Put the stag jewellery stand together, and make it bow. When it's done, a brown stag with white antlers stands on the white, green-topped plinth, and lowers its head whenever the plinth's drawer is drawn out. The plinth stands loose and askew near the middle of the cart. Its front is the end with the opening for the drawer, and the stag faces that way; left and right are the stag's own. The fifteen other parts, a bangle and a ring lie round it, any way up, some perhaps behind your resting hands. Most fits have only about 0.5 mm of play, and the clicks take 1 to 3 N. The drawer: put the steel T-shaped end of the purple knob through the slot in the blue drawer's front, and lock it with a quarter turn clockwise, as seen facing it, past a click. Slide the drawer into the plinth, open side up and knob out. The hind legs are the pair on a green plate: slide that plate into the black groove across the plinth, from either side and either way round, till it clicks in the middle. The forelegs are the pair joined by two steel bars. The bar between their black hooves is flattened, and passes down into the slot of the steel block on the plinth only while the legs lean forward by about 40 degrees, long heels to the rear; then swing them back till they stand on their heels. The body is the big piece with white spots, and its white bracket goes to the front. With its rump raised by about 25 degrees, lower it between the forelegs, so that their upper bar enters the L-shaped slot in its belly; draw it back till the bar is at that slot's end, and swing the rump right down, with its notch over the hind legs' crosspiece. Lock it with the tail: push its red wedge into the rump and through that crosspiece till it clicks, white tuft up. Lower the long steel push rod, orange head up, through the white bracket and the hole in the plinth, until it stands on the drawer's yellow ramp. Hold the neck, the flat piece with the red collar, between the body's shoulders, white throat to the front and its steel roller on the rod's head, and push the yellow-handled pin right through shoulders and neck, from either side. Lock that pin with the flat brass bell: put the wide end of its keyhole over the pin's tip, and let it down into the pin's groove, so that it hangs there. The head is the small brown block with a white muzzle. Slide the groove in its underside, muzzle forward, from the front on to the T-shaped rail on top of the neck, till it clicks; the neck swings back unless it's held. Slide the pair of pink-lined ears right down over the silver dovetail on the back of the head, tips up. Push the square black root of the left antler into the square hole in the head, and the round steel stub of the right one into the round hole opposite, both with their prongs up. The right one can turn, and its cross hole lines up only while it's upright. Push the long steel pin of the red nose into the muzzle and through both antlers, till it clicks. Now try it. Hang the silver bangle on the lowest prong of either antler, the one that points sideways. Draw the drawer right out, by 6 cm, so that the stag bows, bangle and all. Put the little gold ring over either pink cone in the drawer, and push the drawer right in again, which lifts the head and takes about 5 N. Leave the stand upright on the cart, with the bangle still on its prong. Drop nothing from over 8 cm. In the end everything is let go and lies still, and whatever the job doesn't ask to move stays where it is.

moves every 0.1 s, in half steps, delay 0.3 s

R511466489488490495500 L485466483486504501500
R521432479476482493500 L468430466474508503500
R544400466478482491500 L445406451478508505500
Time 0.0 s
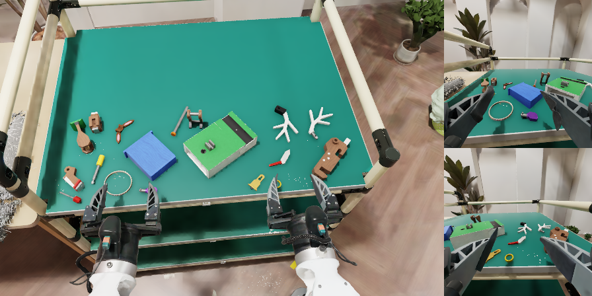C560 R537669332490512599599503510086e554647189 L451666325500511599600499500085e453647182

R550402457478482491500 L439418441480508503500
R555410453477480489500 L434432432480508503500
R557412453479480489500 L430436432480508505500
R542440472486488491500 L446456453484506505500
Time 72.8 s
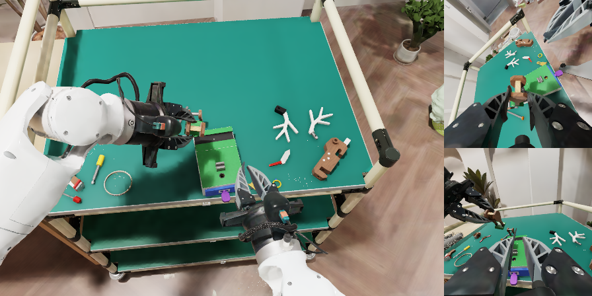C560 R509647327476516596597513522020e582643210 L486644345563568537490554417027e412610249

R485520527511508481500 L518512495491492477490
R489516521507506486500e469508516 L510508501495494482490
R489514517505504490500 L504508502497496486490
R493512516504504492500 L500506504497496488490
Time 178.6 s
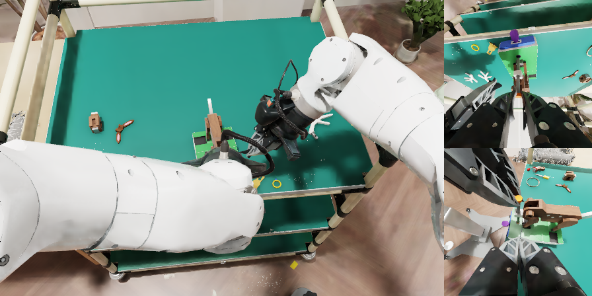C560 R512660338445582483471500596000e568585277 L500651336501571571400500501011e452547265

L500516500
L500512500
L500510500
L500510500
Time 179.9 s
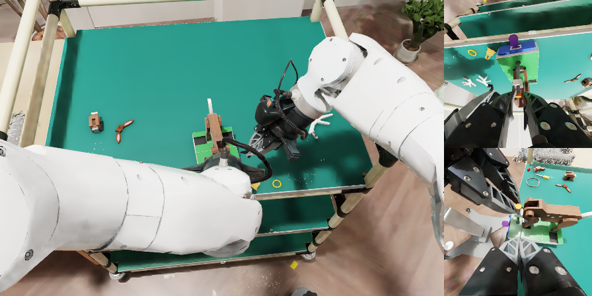C560 R512660338445582483471500596000e568585277 L500656336501571570400499502017e453550266

hold
L491478481494502502500
L484454463488502501500
L461454478488502501500
L440474493488504501500
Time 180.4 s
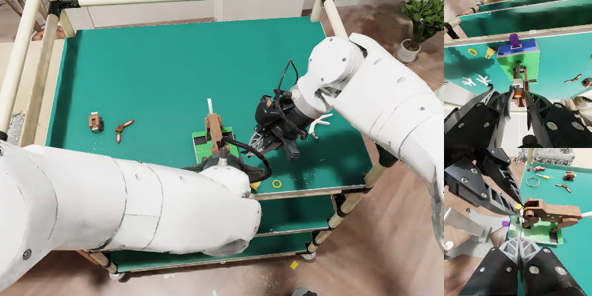C560 R512660338445582483471500596000e568585277 L500656335501572569400500502021e452549266

L424486498486504501500
L452490501492502502500
L452496505494500500512
L440504505492502500512
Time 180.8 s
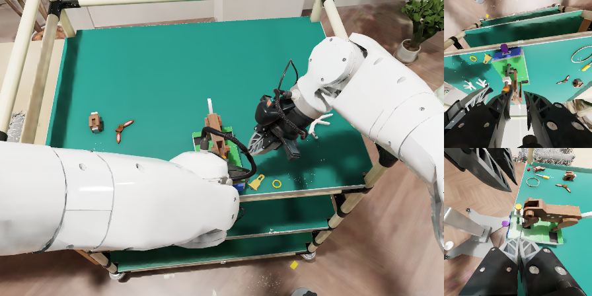C560 R512660338445582483471500596000e568585277 L491650331502579562400499505021e443542261

L419504508490500501507
L452502505494500502500e464504490
L451502511496500502500e464508492
L441510509492502500500
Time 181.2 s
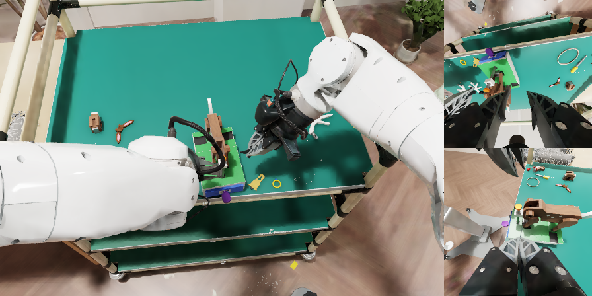C560 R512660338445582483471500596000e568585277 L480650331503583556400499507032e435540258

L423514512492500500500
L449508509
L451508509496498502509
L441514509492502502509
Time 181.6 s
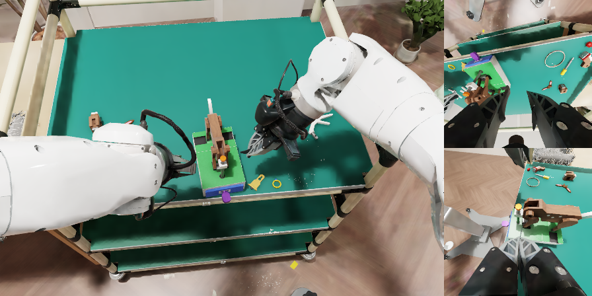C560 R512660338445582483471500596000e568585277 L469652332503586551400498509033e428541257

L423518514492500502505
L449512509
L453514510496500500500
L443520511492502500500
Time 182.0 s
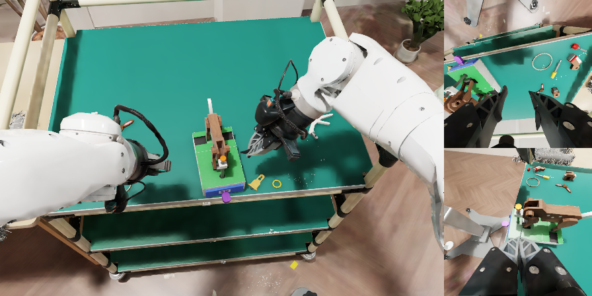C560 R512660338445582483471500596000e568585277 L458654333503588547401498510041e424542255

L423526514490500501500
L451514509e480520499
L453518511494500502500e482524503
L447526513492502500500
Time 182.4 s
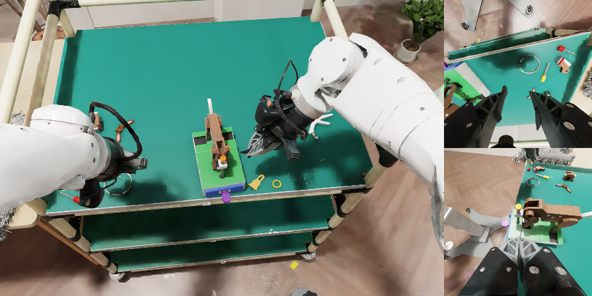C560 R512660338445582483471500596000e568585277 L447658335504591542401499512041e420545255

L437530517492500502500
L453522510494500502500
L469522510494500502500
L475526511492502502500
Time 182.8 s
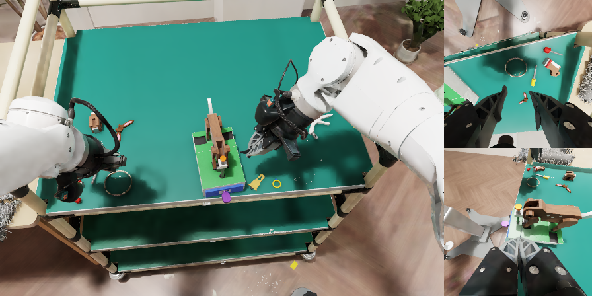C560 R512660338445582483471500596000e568585277 L437662337504593537401499513041e417550256

L477528509492502502500
L480522507494500502500
L484518507494500502500
L488514507
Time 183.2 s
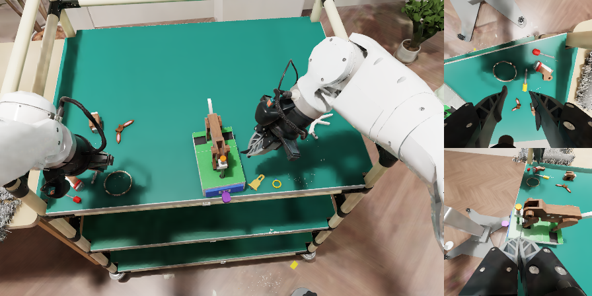C560 R512660338445582483471500596000e568585277 L431667339503595532401499514041e418555258

L490512505498502502500
L490512503496502502500
L490512505
L490510505496502500500
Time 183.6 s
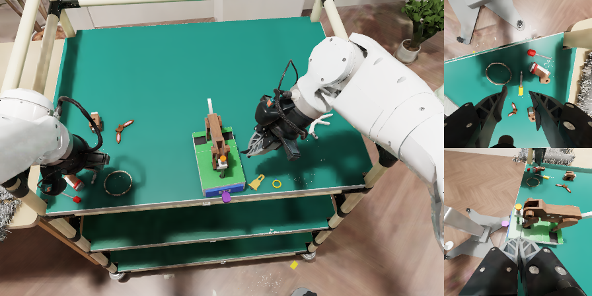C560 R512660338445582483471500596000e568585277 L428670340503596528401499514041e419558260

L494506502
L498502504
hold
hold
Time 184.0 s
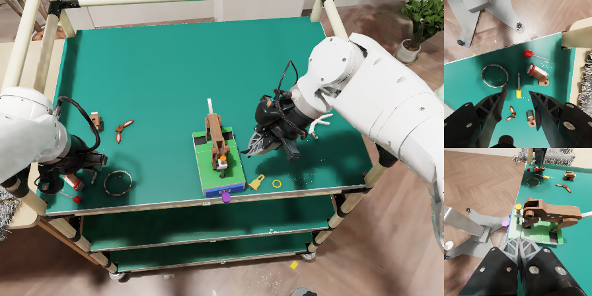C560 R512660338445582483471500596000e568585277 L426672340503597525401500516041e420561262

hold
L500520498500500502485
L498536496500500502485
L500536494498500500492
L500528498498500500491
